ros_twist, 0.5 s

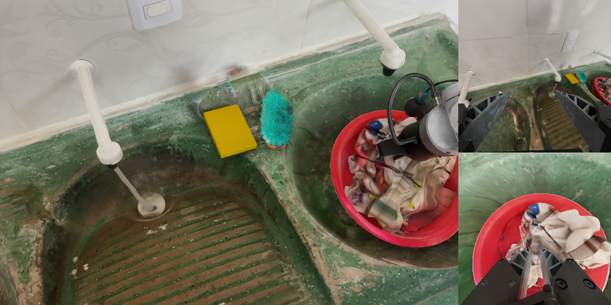R 382 -413 12, 31 -3 -95, -15 -99 -2, 10. L 357 288 335, 78 -25 -58, -29 -96 2, 83. Camera 114 36 729, 47 -19 -86, -37 -93 0

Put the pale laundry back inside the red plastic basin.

right_twist: {linear: {x: 0.001, y: -0.001, z: -0.018}, angular: {x: 0.01, y: 0.04, z: -0.01}}
right_gripper: {position: 0.000}
left_twist: {linear: {x: 0.000, y: 0.000, z: 0.000}, angular: {x: 0.00, y: 0.00, z: 0.00}}
left_gripper: {position: 0.083}
